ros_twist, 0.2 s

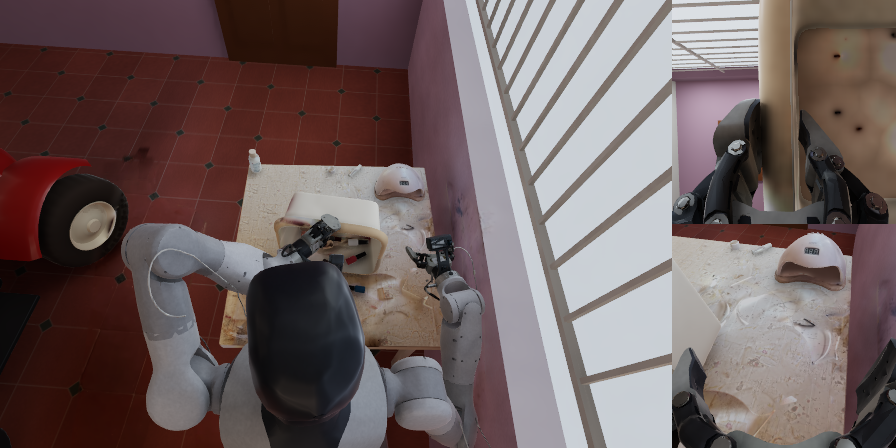R 458 -349 201, 94 24 -25, 24 -97 -1, 126. L 445 -59 329, 69 -72 -1, 0 1 -100, 27. Camera -101 -44 1213, 52 -2 -85, 1 -100 2

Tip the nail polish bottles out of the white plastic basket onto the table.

right_twist: {linear: {x: 0.000, y: 0.000, z: 0.000}, angular: {x: 0.00, y: 0.00, z: 0.00}}
right_gripper: {position: 0.126}
left_twist: {linear: {x: -0.036, y: 0.004, z: -0.004}, angular: {x: -0.01, y: -0.09, z: -0.01}}
left_gripper: {position: 0.000}
